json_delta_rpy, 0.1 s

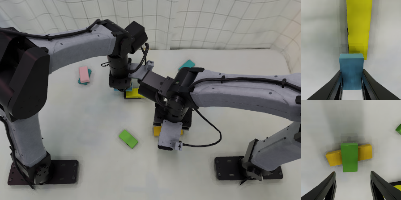R 134 -72 69, 1 4 -100, 16 99 5, 55. L 280 78 58, 0 1 -100, -100 2 0, 31. Camera -89 2 716, 43 -2 -90, -2 -100 1

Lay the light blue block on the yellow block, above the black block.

{"right": {"position": {"x": -0.1, "y": -0.1, "z": -0.6}, "rotation": {"roll": 0.0, "pitch": 0.0, "yaw": -0.1}}, "left": {"position": {"x": -0.3, "y": 0.7, "z": -2.0}, "rotation": {"roll": 0.2, "pitch": 0.3, "yaw": 0.3}, "grip": 0.00}}
